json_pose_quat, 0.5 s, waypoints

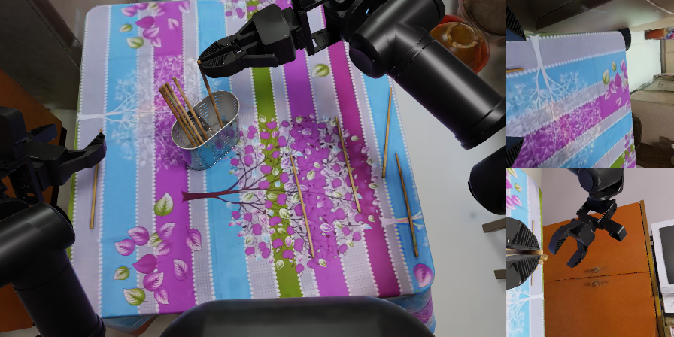R 502 53 255, -21 95 -24, 97 17 -17, 5. L 469 319 117, 76 -25 -60, -29 -96 4, 94. Camera 151 10 769, 30 -3 -95, -9 -100 0
{"right": {"position": [0.502, 0.053, 0.255], "rotation": [0.510, -0.545, -0.571, -0.342], "gripper": 0.005}, "left": {"position": [0.469, 0.319, 0.117], "rotation": [0.083, 0.886, -0.122, 0.440], "gripper": 0.094}}

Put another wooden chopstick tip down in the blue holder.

{"right": {"position": [0.502, 0.047, 0.241], "rotation": [0.507, -0.552, -0.569, -0.340], "gripper": 0.025}}
